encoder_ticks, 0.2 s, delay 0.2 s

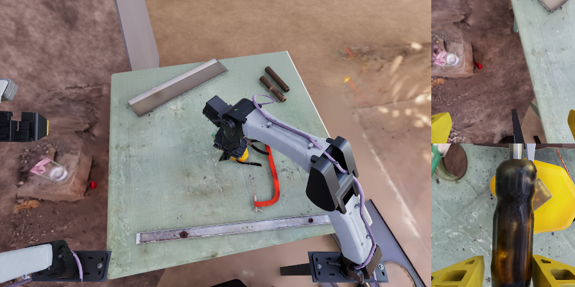R joints 46 133 119 -68 3 74, 344 -59 73, 13 6 -99, -47 -88 -11, 36. L joints 12 77 98 -83 5 11, 278 441 313, 48 1 -88, -1 -100 -1, 94. Camera -26 -18 782, 49 0 -87, 0 -100 0
2569,3564,3398,1276,2082,2886,36,2180,2929,3167,1106,2105,2172,94

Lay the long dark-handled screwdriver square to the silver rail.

2568,3565,3465,1216,2082,2888,0,2180,2929,3167,1106,2105,2172,94
